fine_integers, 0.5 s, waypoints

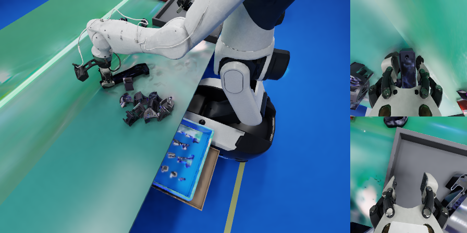R 389 -271 101, 59 17 -79, 27 -96 0, 67. L 505 387 21, 15 21 -97, 80 -60 -1, 42. Camera -1 728 643, 15 -44 -88, -91 -40 4
38890,-27062,10072,-28565,-3987,-9862,6707,50490,38672,2064,-26796,-13375,-3474,4226

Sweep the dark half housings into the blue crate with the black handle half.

38889,-27058,10060,-28607,-3994,-9692,6796,47220,45447,2013,-25273,-15777,-3168,0
